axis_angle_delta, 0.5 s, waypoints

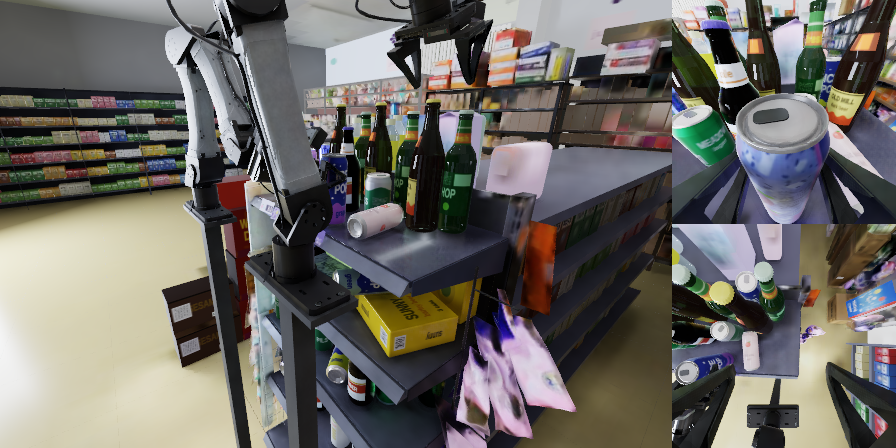R 272 -270 543, 46 2 -89, 2 -100 -1, 98. L 224 -34 351, 98 -5 -18, -6 -100 -2, 65. Camera -206 -600 482, 58 74 -34, 79 -61 0

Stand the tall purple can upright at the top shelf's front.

right position: 0.0 0.0 0.0
left position: -0.2 0.7 -0.5; rotation: -0.07 -0.62 0.78 3.9; gripper: 2.3
